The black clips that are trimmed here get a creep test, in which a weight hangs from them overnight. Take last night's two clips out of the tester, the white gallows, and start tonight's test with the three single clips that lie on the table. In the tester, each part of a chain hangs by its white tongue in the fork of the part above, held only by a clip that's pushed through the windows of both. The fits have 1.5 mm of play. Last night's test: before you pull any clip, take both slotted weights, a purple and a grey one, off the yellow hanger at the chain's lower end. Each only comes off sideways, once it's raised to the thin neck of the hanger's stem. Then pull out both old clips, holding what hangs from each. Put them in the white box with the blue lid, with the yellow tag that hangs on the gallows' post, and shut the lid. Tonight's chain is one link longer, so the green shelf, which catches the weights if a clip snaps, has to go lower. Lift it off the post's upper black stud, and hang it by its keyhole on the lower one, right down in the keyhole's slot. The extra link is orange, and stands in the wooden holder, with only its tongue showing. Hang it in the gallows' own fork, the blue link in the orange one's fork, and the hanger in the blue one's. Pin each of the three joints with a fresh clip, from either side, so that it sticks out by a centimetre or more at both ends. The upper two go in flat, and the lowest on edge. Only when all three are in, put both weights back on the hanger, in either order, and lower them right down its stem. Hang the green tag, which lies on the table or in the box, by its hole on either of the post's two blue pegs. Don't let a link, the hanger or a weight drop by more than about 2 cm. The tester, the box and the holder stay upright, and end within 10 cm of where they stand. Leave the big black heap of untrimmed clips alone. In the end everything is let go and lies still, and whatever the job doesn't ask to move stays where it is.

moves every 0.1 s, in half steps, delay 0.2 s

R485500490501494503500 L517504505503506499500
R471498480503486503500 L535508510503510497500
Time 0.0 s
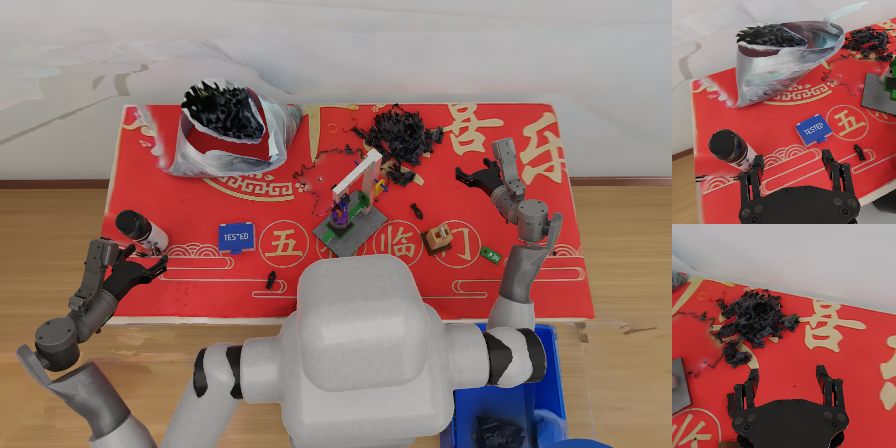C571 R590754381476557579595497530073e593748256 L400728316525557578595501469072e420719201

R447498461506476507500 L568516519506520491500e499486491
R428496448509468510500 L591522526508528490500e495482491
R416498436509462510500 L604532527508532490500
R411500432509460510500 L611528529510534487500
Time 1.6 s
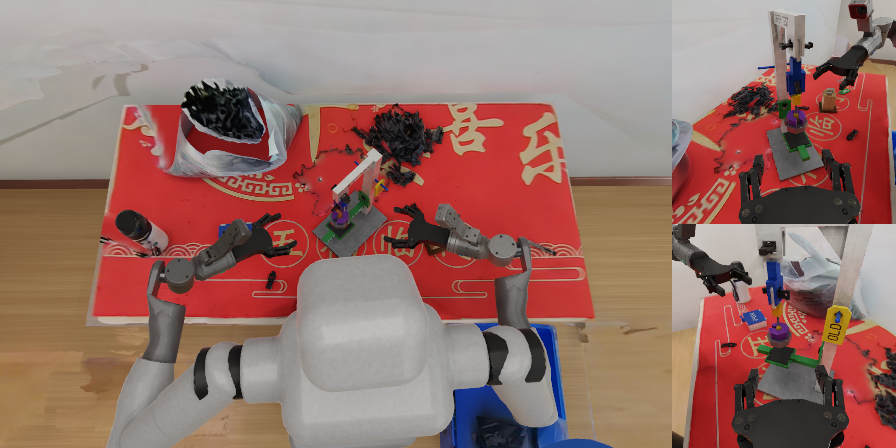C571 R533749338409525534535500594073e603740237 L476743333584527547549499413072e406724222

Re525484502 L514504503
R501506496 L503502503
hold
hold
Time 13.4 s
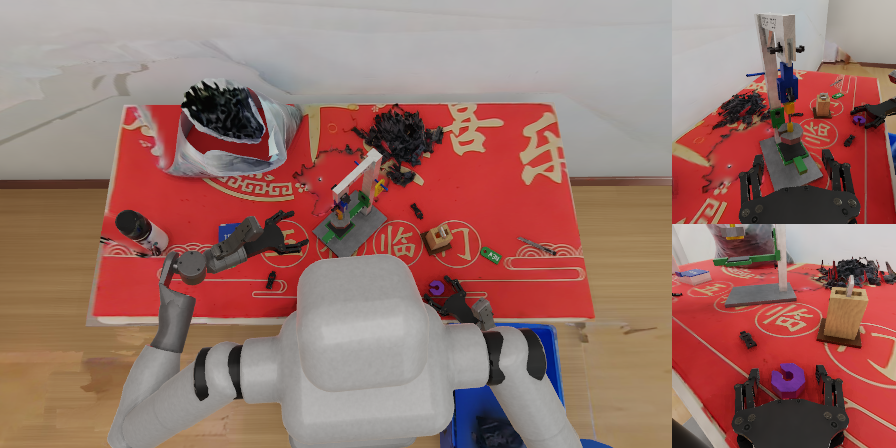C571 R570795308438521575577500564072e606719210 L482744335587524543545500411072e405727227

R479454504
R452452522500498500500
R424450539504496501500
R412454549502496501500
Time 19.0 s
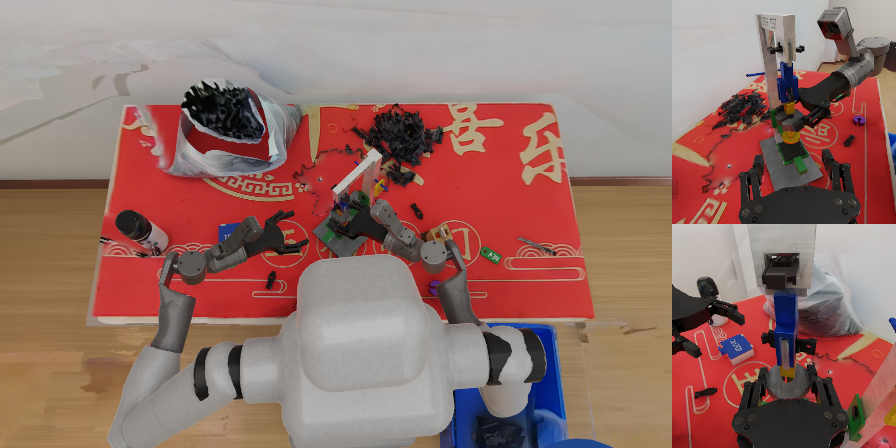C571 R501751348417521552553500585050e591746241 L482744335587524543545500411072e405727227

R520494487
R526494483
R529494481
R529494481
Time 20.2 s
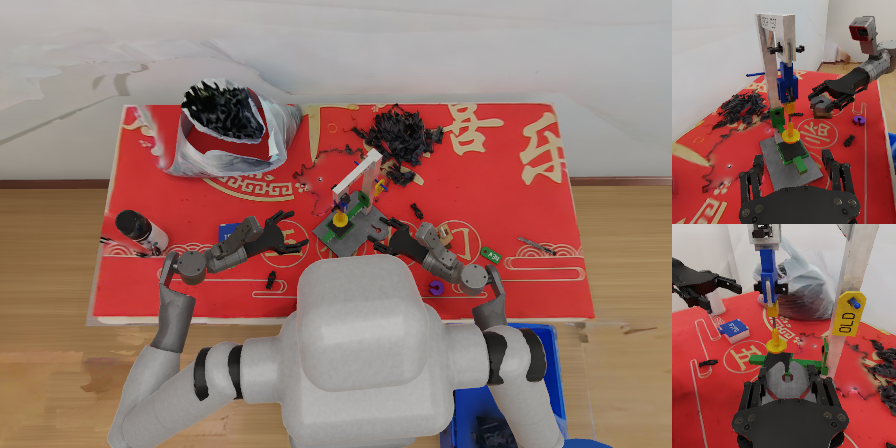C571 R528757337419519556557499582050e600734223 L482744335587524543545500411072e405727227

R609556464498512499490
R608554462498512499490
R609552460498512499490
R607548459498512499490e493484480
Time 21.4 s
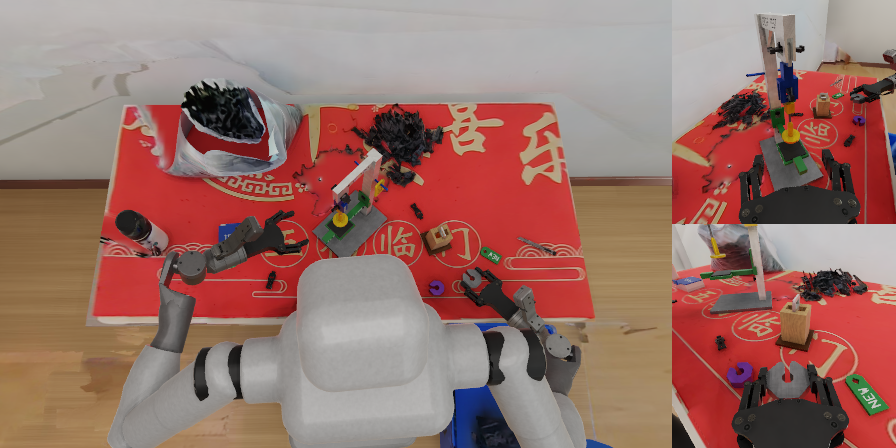C571 R593787313436521574576500565050e603723212 L482744335587524543545500411072e405727227

R511530500e520502519
R497520503
R499514504
R500506504
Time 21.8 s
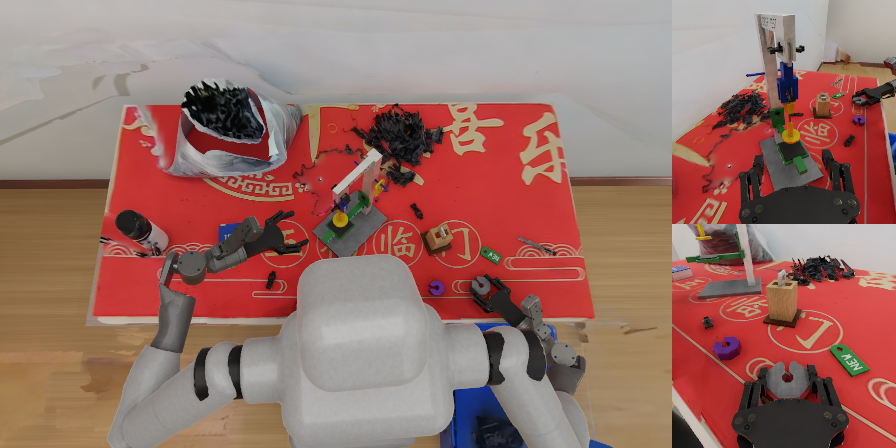C571 R599795310439522576578499562050e606724216 L482744335587524543545500411072e405727227

R499504504e514494508
Re515492506
hold
hold
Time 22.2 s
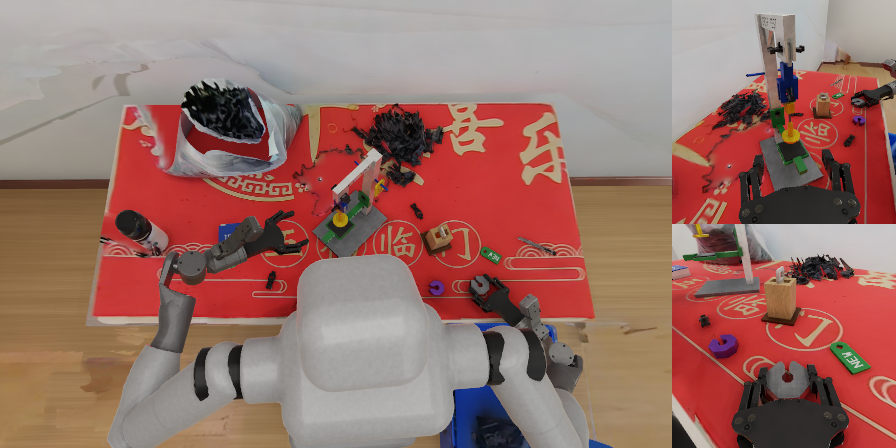C571 R599796311440521577578499562050e607725217 L482744335587524543545500411072e405727227

hold
hold
R499502497500500500516 L505514498499496502466
R499502497500500500516 L510528497499492502466
R501502498500500500514 L521552491497484501477
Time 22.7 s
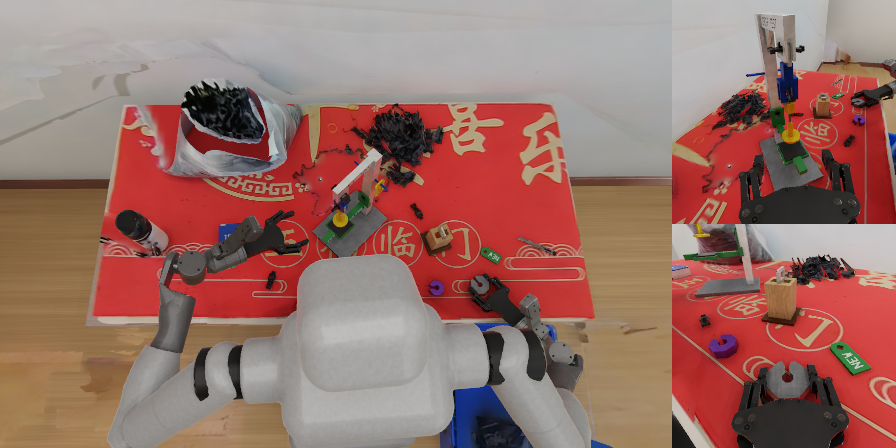C571 R599796311439521577578499562050e608724218 L481745335586525544545500411067e406727227

R501496503 L527572487495478502494
R506478496e516476491 L534584479494476500500
R511460489e521460480 L534588479495474502500
R510462487 L529574481493478501500
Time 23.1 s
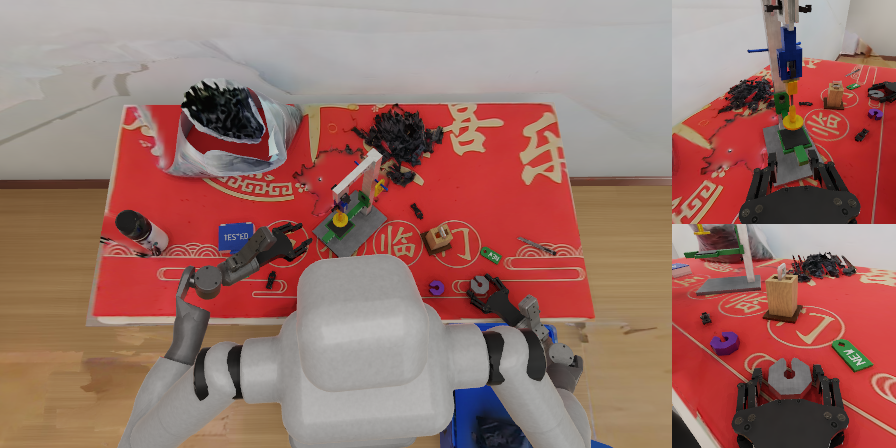C571 R599796310439522577578499562065e608724217 L485757334579528554556501417039e411729221

R510468491 L526554484494482500500
R507480499 L517534496498486499500
R502490501 L514520502498490499500
R501494503 L507508503
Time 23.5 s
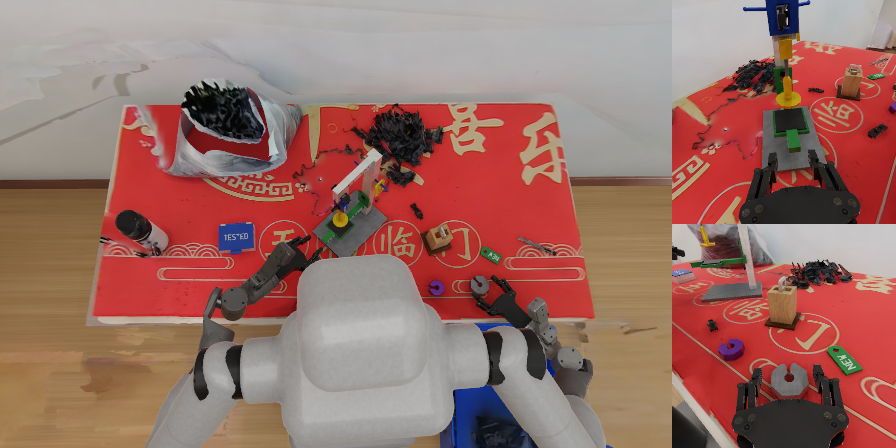C571 R601790308439522576578499562065e611718214 L490770332570531565568500427039e419731214

R500494504 L504502501
R500496504 L502500501
R502496505
R502496505
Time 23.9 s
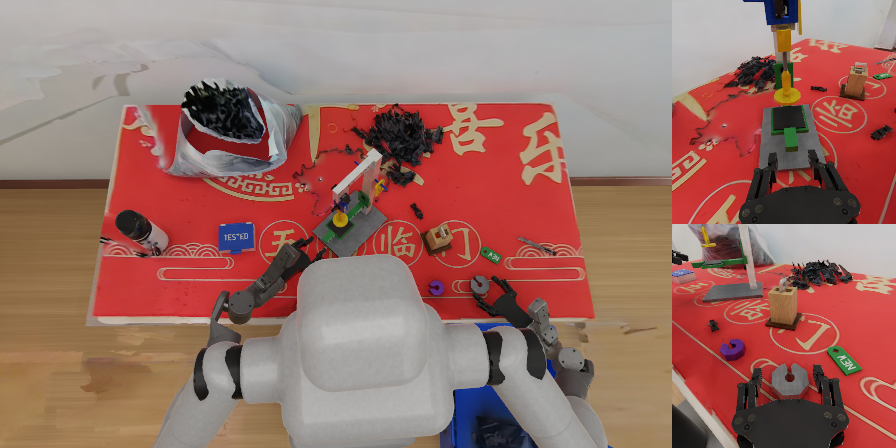C571 R601790308439522576578499563065e611717214 L491772332567532567570500429039e421732213

R500496504
R501496503
R501496503
R500496504
R500496504
R500494504
R501496503
R503496503
R502496505 L509504510
R502494505 L520510519
R500494504 L529514529
R502494505 L533516535
R502496505 L526512528
R502496505 L517506517
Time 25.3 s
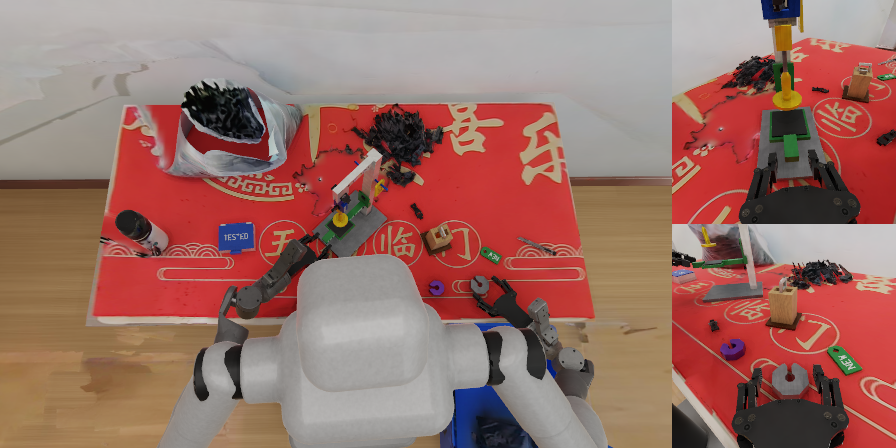C571 R601790308439522576578499563065e611717214 L495775336567532567571499429039e424736216

R502496505 L508504507
R500494504 L503502503
R500494504
R500496504
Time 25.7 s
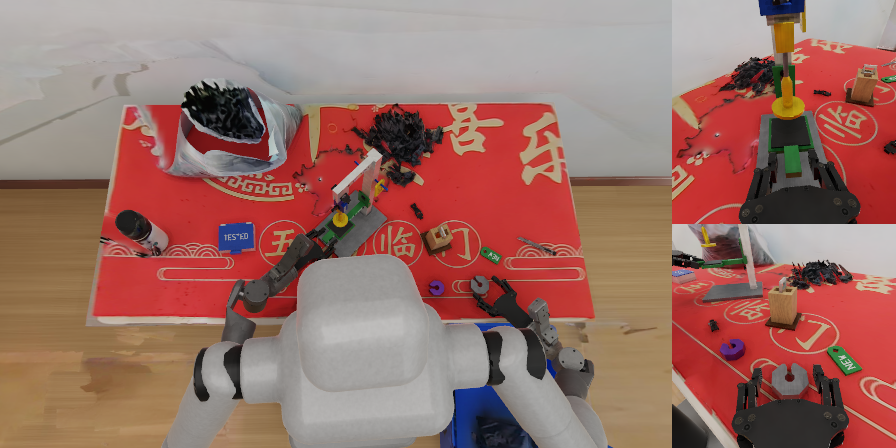C571 R601790308439522576578499563065e611717214 L499776339567532567571499429039e426740220

R501498503
R501498503
R501498503
R501496503
R501496503
R501498503
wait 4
L500500500500500500461
L500500500500500500461
L500500500500500500475
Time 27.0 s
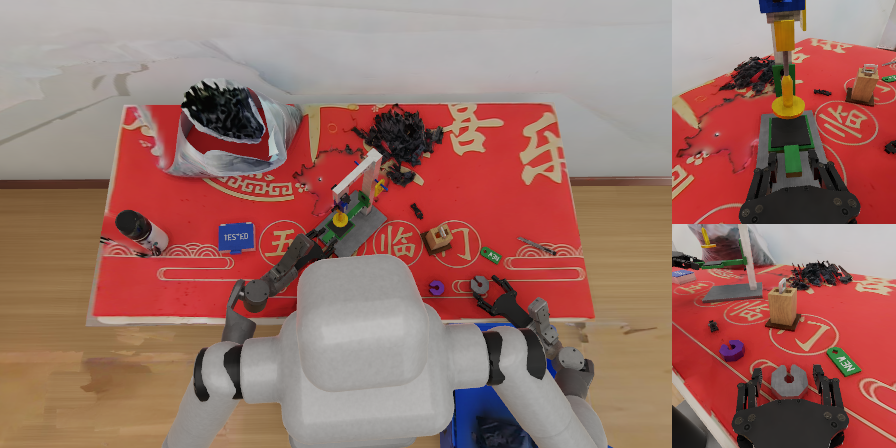C571 R601790308439522576578499563065e611717214 L499776339567532567571499429033e426740220

L500500500500500500483
L500500500500500500483
L500500500500500500483
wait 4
L500492500
L498482499497500501490
L497478501
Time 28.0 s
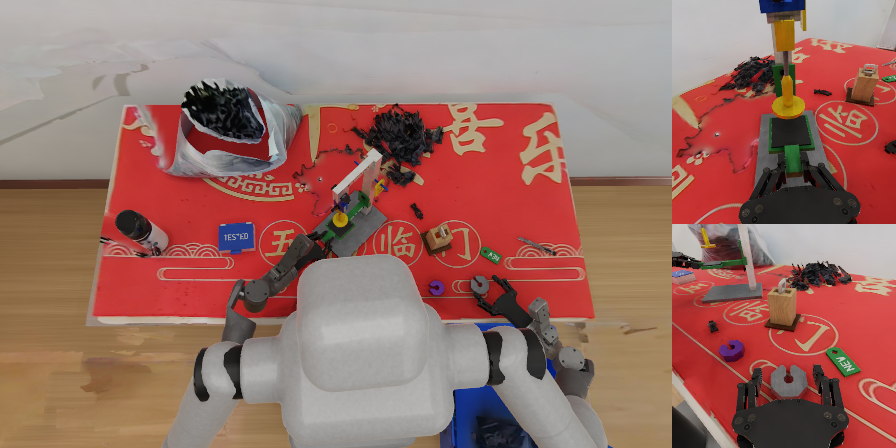C571 R601790308439522576578499562065e611717214 L499776339567532567571499429018e426740220

L497476501499502502490
L498486499
L500490500
L500496500
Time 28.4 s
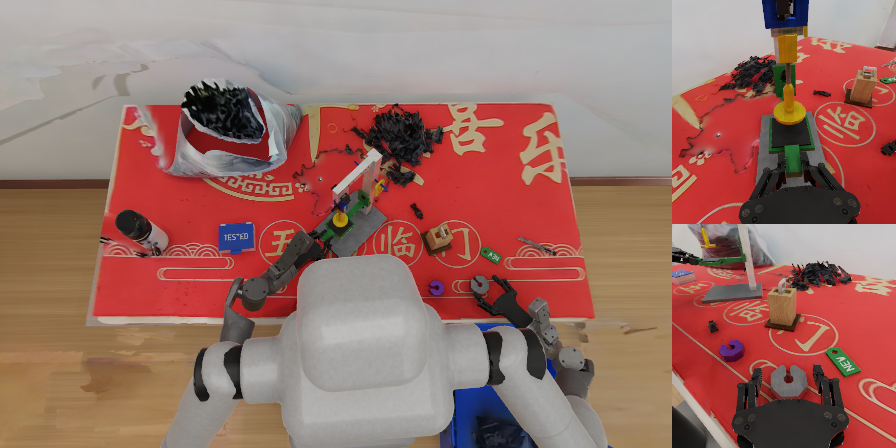C571 R601790308439522576578499562065e611717214 L498773339567534566571499429018e426739220

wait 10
L501498498
L499500497
L496500494
L494502493
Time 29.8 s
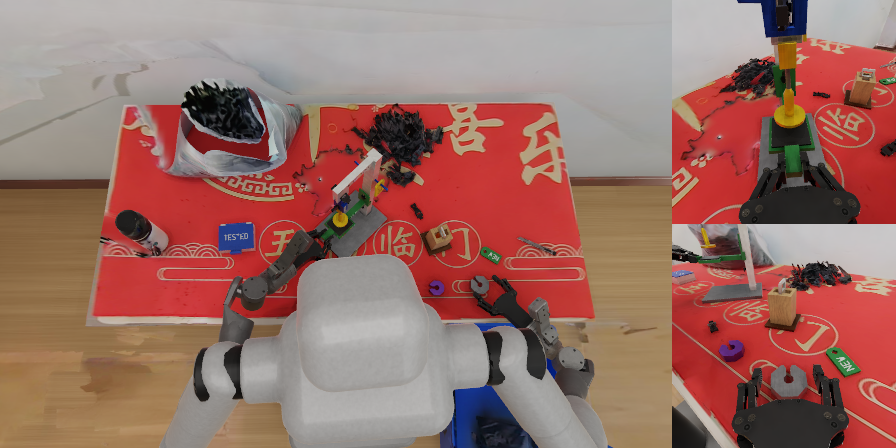C571 R601790308439522576578499562065e611717214 L498772339567534566570499429018e425739220

L494500493
L497500497
hold
hold
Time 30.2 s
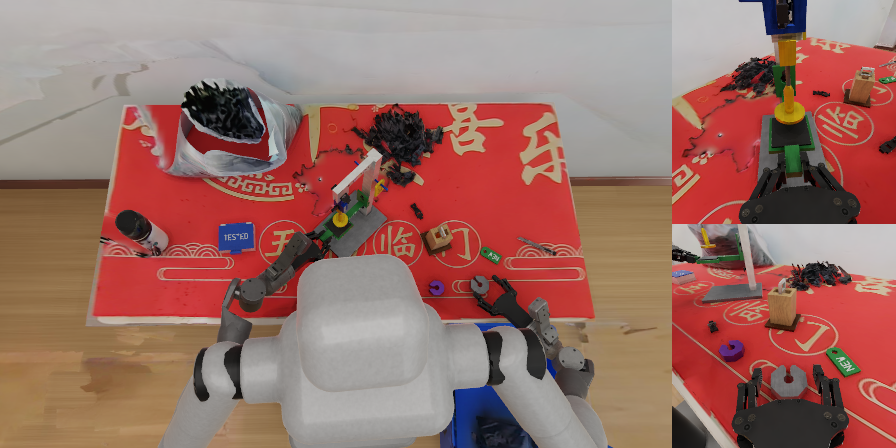C571 R601790308439522576578499562065e611717214 L497772338567534566570499429018e424738219

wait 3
L494500493
L490500487
L489516489
L492528493
L495554496
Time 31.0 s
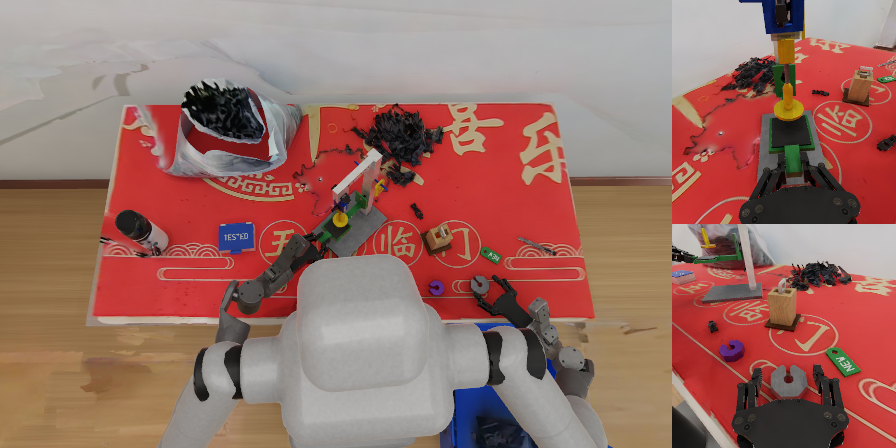C571 R601790308439522576578499562065e611717214 L496772337567533566570499429018e424737218

L499570497
L502566501
L503554503
L505536504
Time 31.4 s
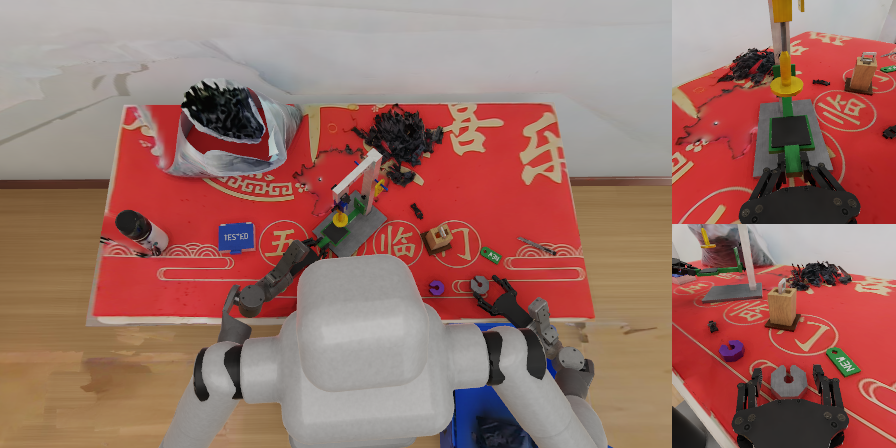C571 R601790308439522576578499562065e611717214 L495782336567533566570500429018e425738218

L507526505
L505512504
L501504503
hold
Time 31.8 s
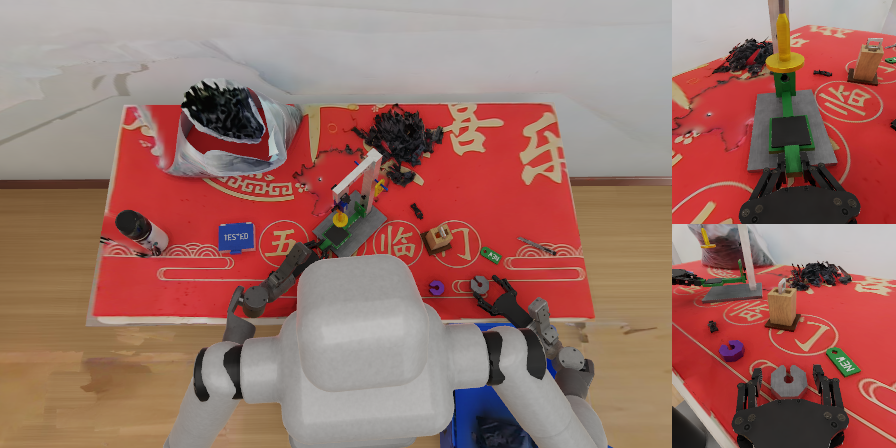C571 R601790308439522576578499562065e611717214 L496789336567534566570499429018e427740220

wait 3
L501502503
L501502503
L503502503
L505502504
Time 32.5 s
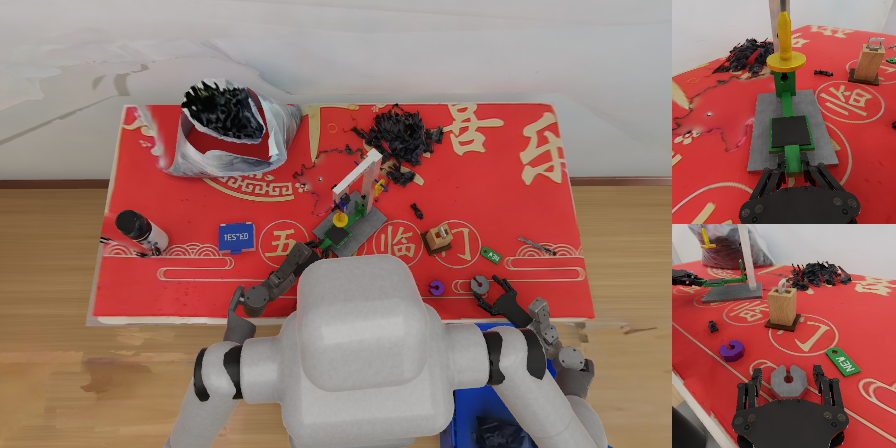C571 R601790308439522576578499562065e611717214 L496789337567533566570499429018e427740220

L505502504
L505502504
L506502507
L510502508
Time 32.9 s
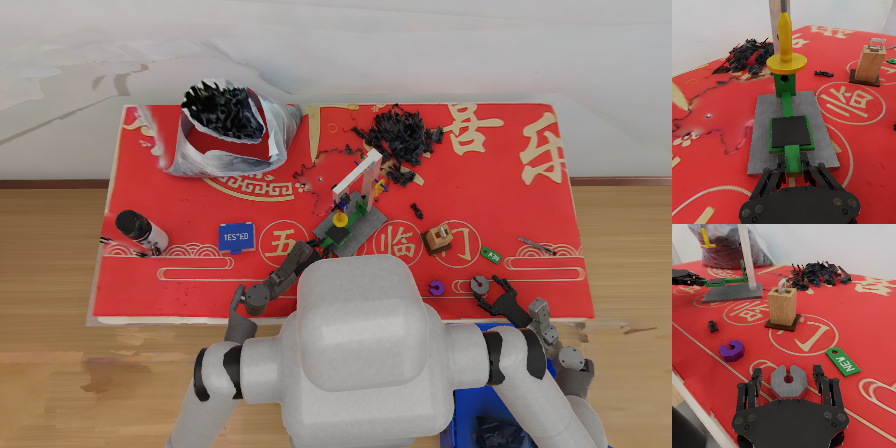C571 R601790308439522576578499562065e611717214 L497789338567533566570499429018e428741221

L506500507
hold
hold
hold
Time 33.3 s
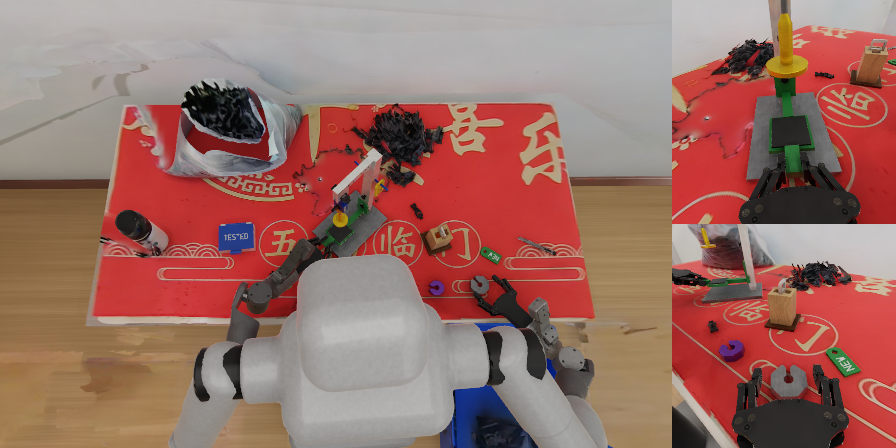C571 R601790308439522576578499562065e611717214 L498789339567533566570499429018e429742222

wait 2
L500504500
L502506501
L502508501
L500508500
L498512499
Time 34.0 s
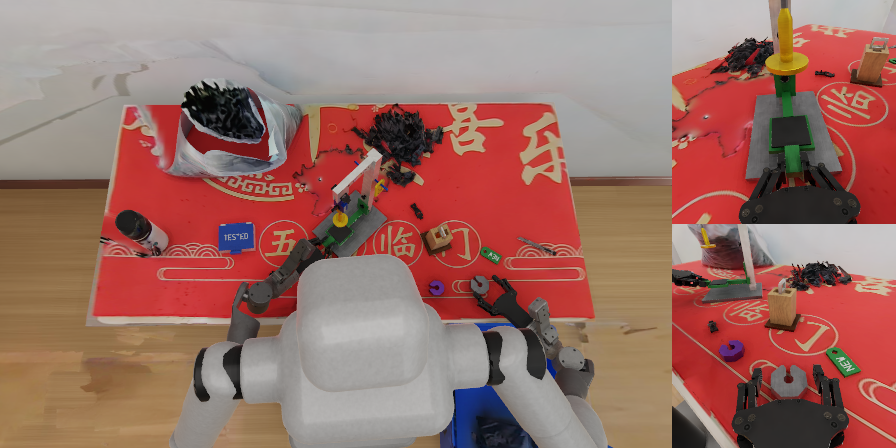C571 R601790308439522576578499562065e611717214 L498790339567534566570499429018e429742222

L498514499
L501508498
hold
hold
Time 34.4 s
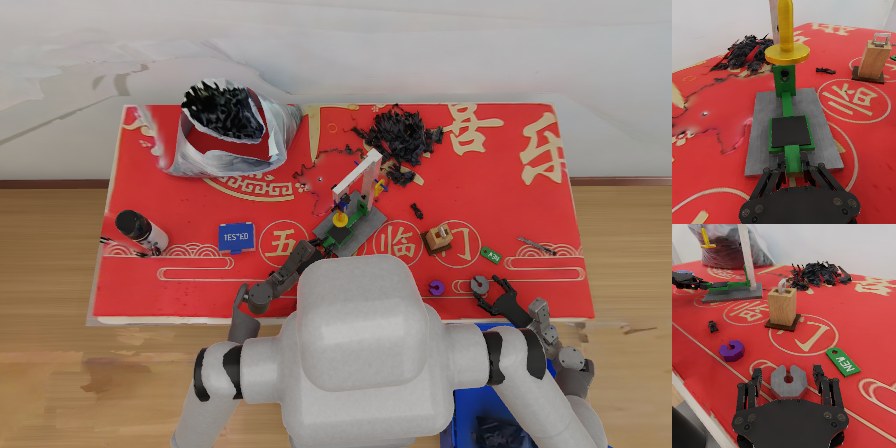C571 R601790308439522576578499562065e611717214 L498792339567534566570499429018e429742223

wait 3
L500500500502498501518
L500500500502498501518
L500500500500500500515
hold
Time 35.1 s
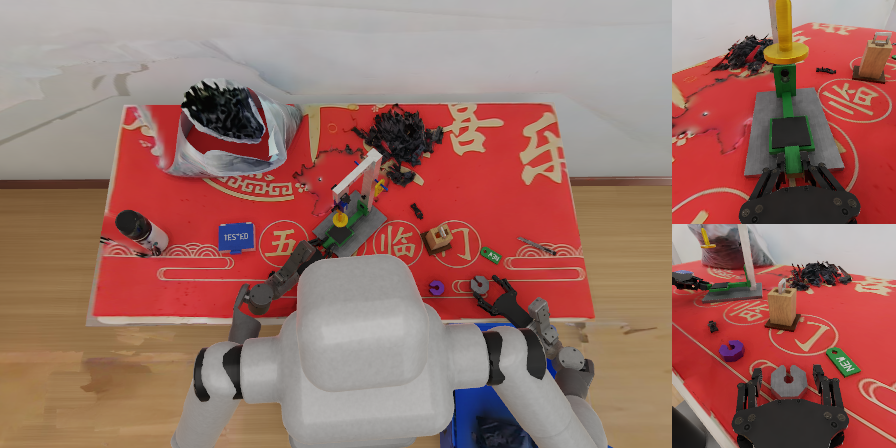C571 R601790308439522576578499562065e611717214 L498792339567533567571500429025e429743222

hold
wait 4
L487500488
L476498475498502499500
L456496459
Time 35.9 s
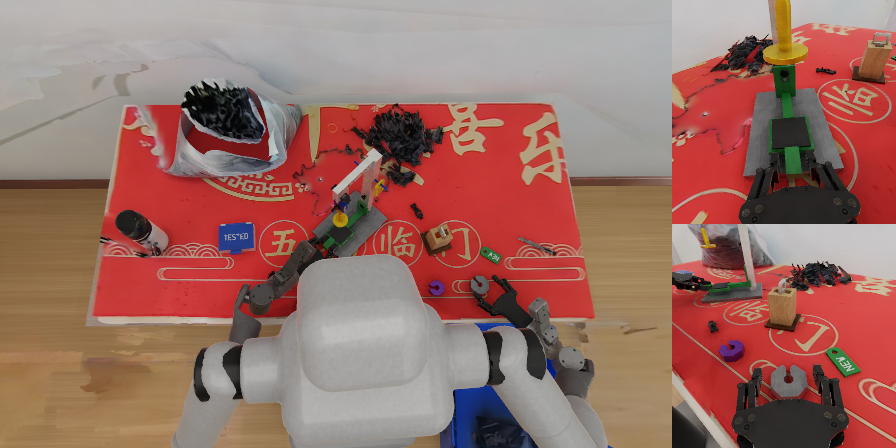C571 R601790308439522576578499562065e611717214 L498792339567533567571500429034e429742222

L440494450499498502500
L416500458497488503500
L399502468495482502500
L386502478494480504500
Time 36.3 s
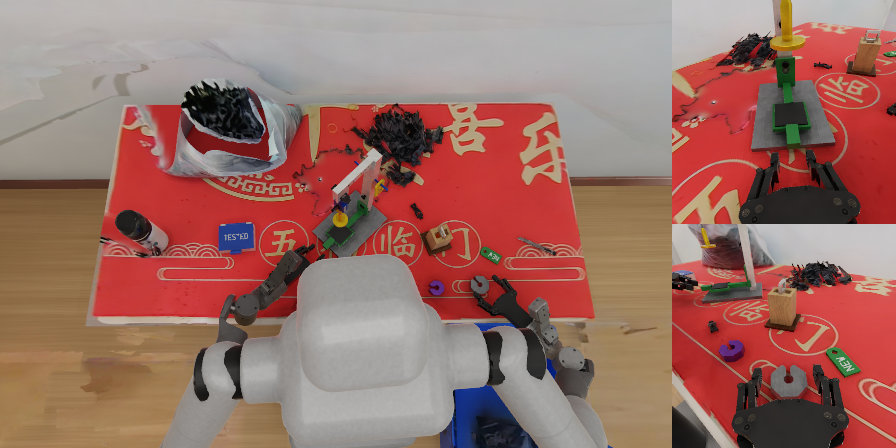C571 R601790308439522576578499562065e611717214 L488791331566534567571499430034e424736215

L385500482494482504500
L385496482494482504500
L385494480495480507500
L387498481495480507500
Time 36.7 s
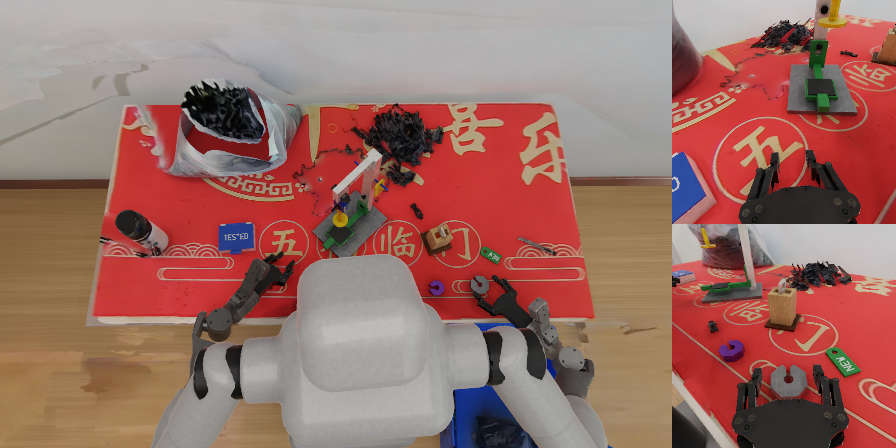C571 R601790308439522576578499562065e611717214 L466790327556537574580497441034e421727207

L389504481493480506500
L407512491493484506500
L425516498495488507500e505500498
L451512504496494505500e504506501
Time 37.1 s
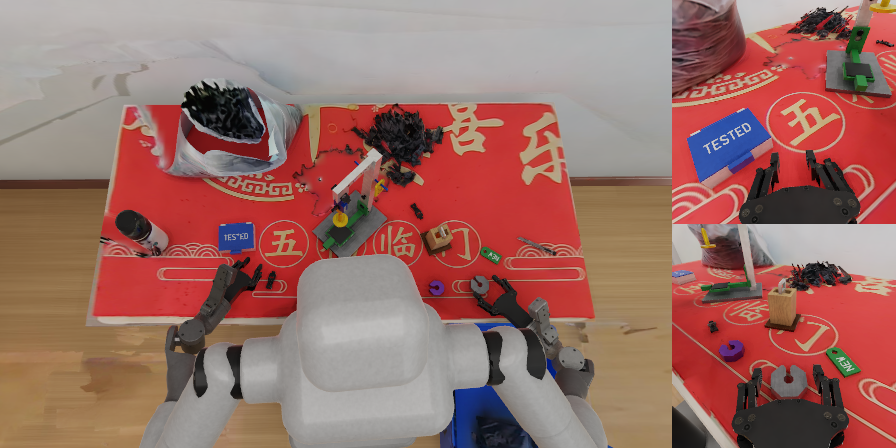C571 R601790308439522576578499562065e611717214 L444790324544542579588498452034e420720202

L469506507
L485502505
L493502501
hold
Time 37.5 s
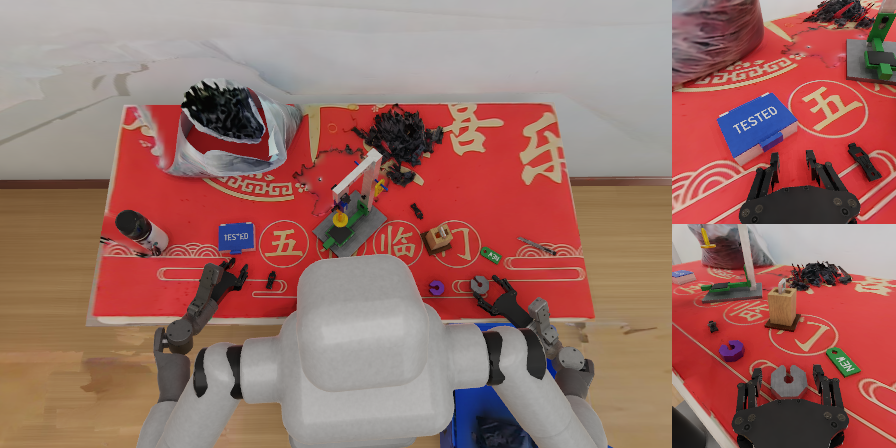C571 R601790308439522576578499562065e611717214 L435792325540545580590499456034e420720203

hold
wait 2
L500500500500498500472
L500500500500498500472
L500500500500498500483
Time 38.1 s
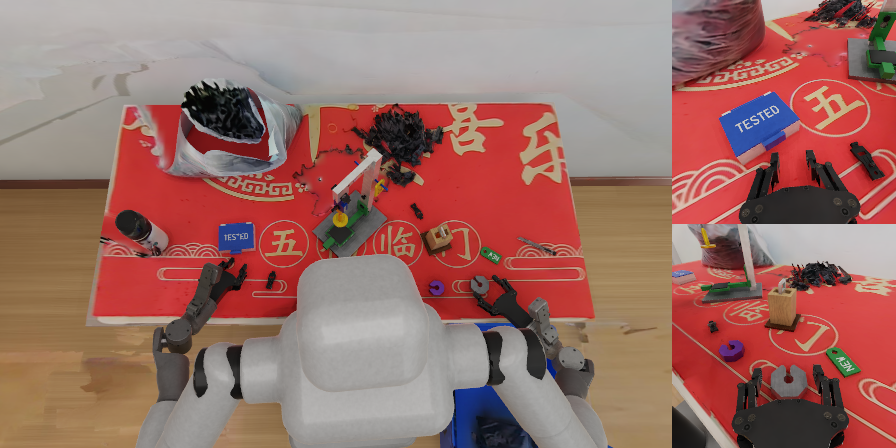C571 R601790308439522576578499562065e611717214 L434792325540545580590499456029e420721203

hold
hold
hold
hold
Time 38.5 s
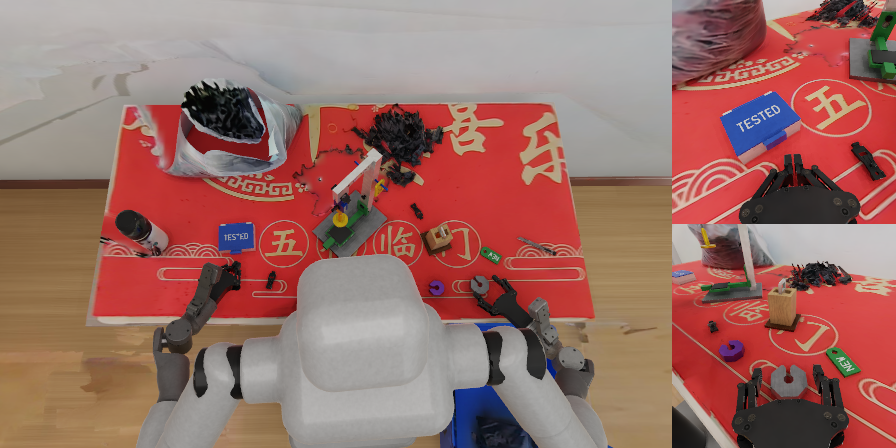C571 R601790308439522576578499562065e611717214 L434792325539545580590499457003e420721203

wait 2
L501506509
L499512519500502500500
L495520528
L493522534
L496518526
L497510518
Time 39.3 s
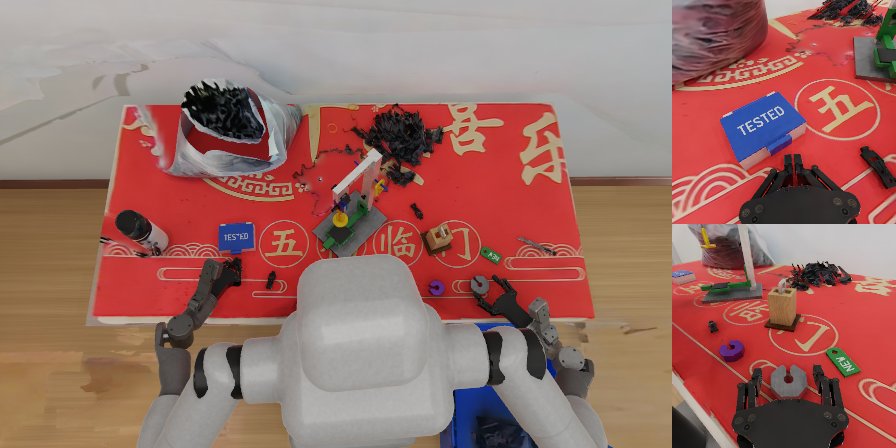C571 R601790308439522576578499562065e611717214 L434795329539545580590499457003e419724206

L499488508
L499466504
L501450509
L500444515
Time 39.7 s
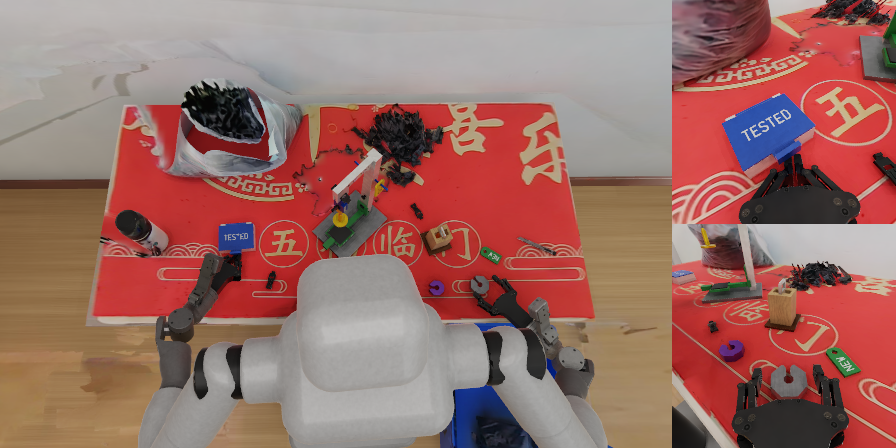C571 R601790308439522576578499562065e611717214 L433795332539545580590499457003e418726209

L498444527
L497448533
L495452543
L495456550
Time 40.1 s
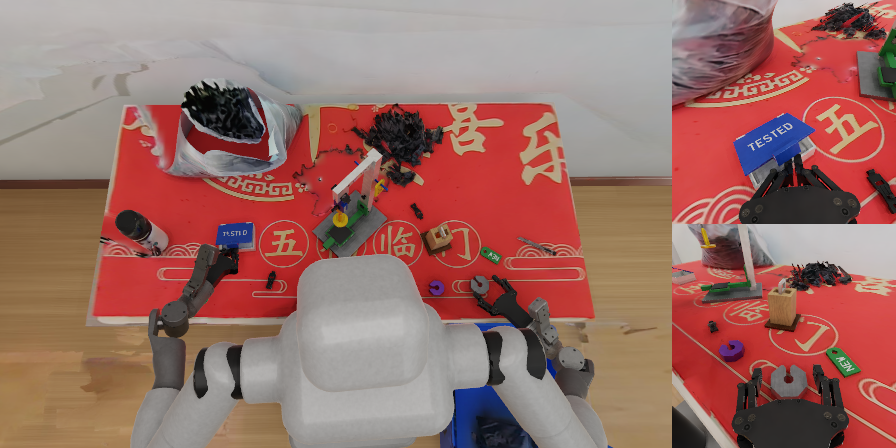C571 R601790308439522576578499562065e611717214 L433785335540546580590498456003e416723208

L495466556
L496474559e487526542
L496486559e490528548
L496494559
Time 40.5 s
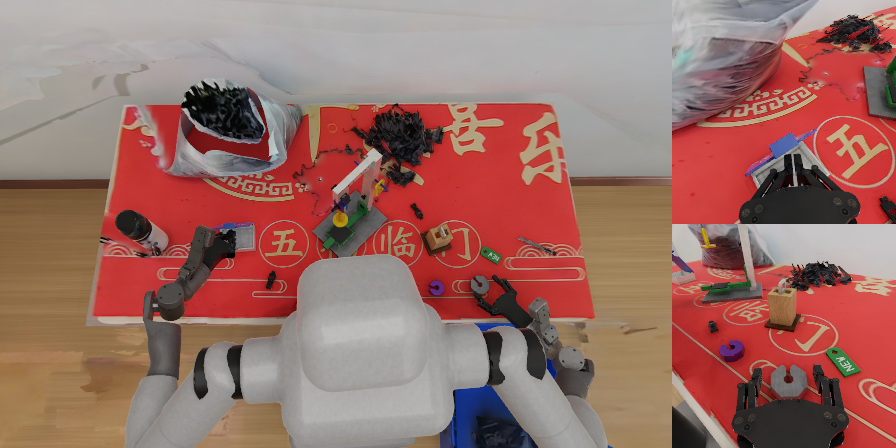C571 R601790308439522576578499562065e611717214 L432778345539546580590499456003e413726214

L495500543
L496500531
L496502516
L497500507
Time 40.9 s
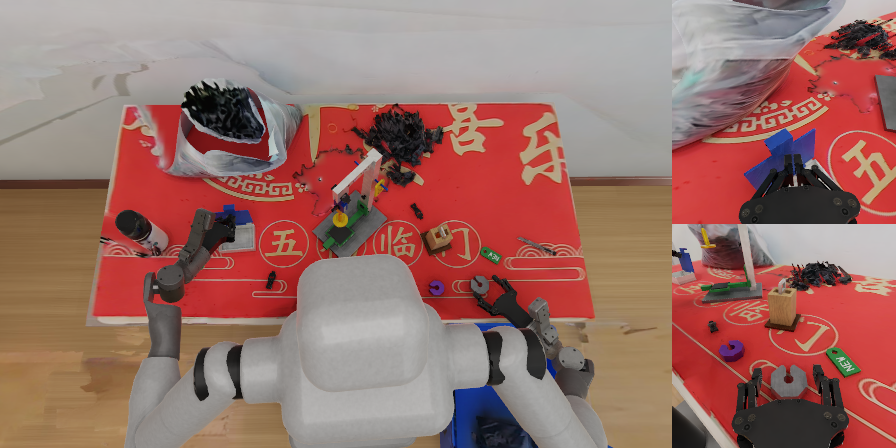C571 R601790308439522576578499562065e611717214 L432777354540545580590499456003e411730222

hold
hold
hold
L500496489500500500540
L503490477500500500540
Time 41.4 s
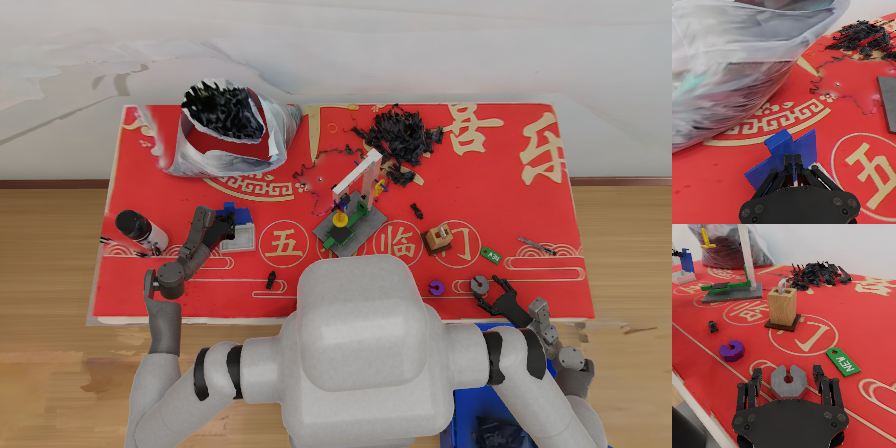C571 R601790308439522576578499562065e611717214 L432777356540545580590499456003e411730223

L506486468502500501540
L508484464502500501538
L529484464511508511526
L553480465522514522513
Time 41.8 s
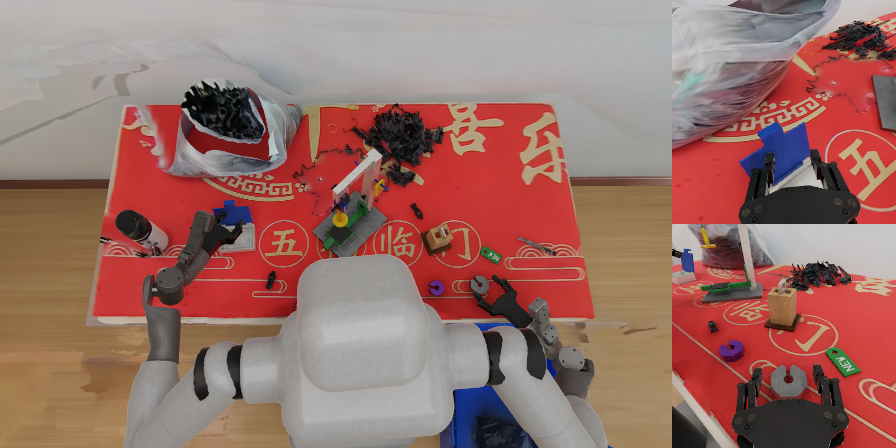C571 R601790308439522576578499562065e611717214 L432775351540545580590499456052e411728219

L587476472526516526500
L608472479529516529500
L620470481530516532500
L621474482529516531500
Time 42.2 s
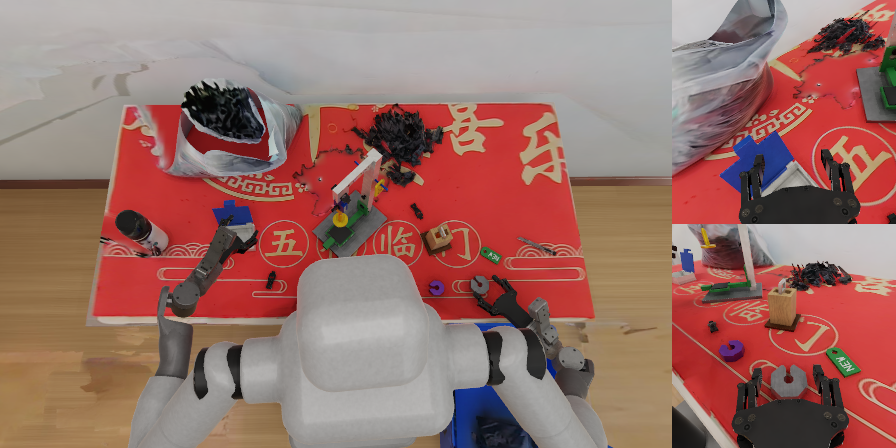C571 R601790308439522576578499562065e611717214 L444771346539539583584523450071e414725212

L623478483529514529500
L622482480529514529500e531522493
L623480474528516526500e532522496
L619478472529516525500
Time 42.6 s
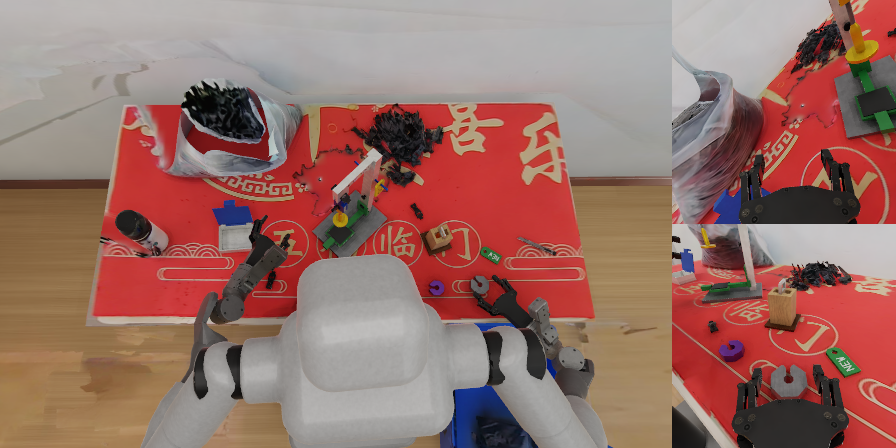C571 R601790308439522576578499562065e611717214 L467766343538530587568555451071e417726210

L617478472531520525500
L615476471533524526500
L612474478536526528500
L612470485538528528500
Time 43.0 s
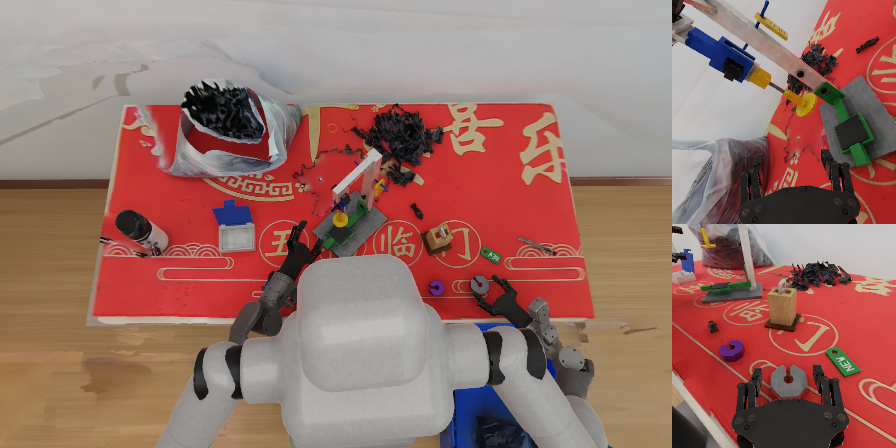C571 R601790308439522576578499562065e611717214 L490762337545519587547578459071e422731211

L600464508536526528500
L586462526535522527500
L568454551531510525500
L557448566527500524500
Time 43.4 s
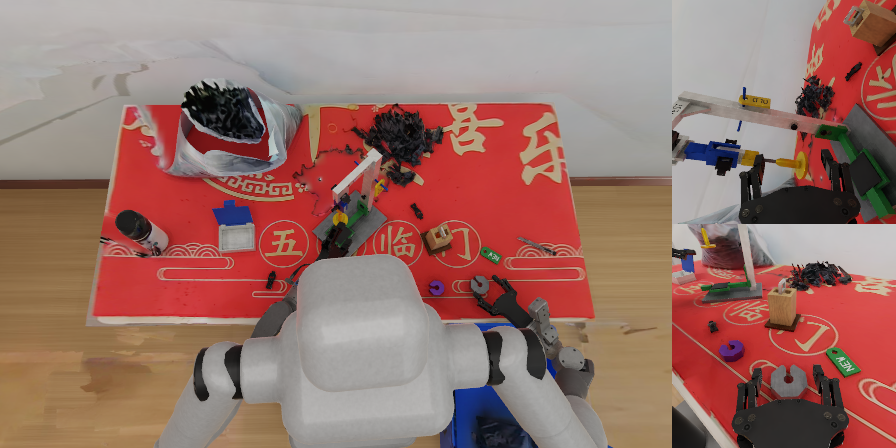C571 R601790308439522576578499562065e611717214 L511755336558507581521595477071e424738219

L544446563521492517500
L535452553513488510500
L523466533507488503500e550522520
L515476521504492500500
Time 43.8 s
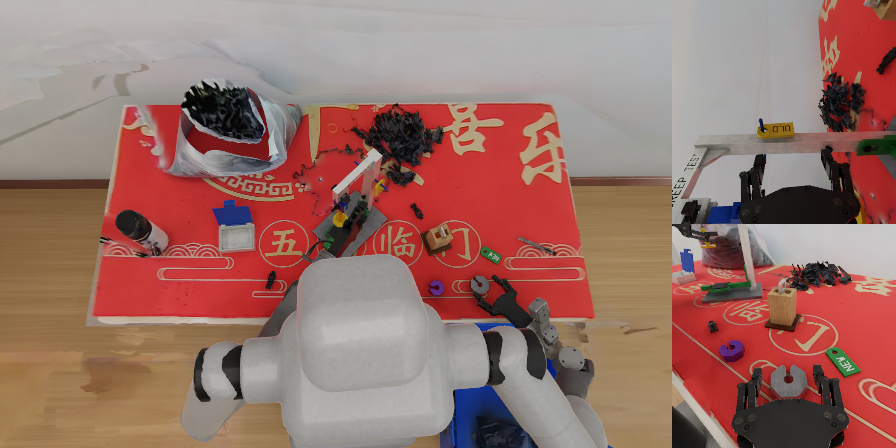C571 R601790308439522576578499562065e611717214 L522746348556503583505600493071e432747231

L509492510
L503498503
hold
hold
